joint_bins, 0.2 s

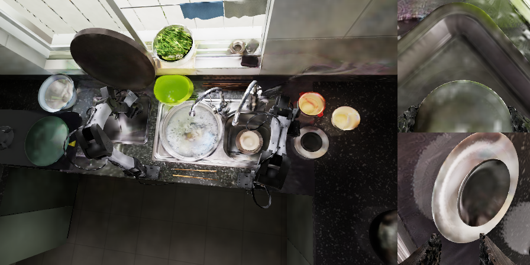R joints -12 90 59 -60 37 -1, 231 -463 97, -13 -59 -80, -15 -78 60, 31. L joints 21 102 64 -40 24 58, 353 370 42, 31 -32 -89, -66 -75 5, 67. Camera -6 -211 1155, 20 19 -96, 9 -98 -17

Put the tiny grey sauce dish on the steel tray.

128 128 128 128 128 128 81 127 127 127 129 127 128 168
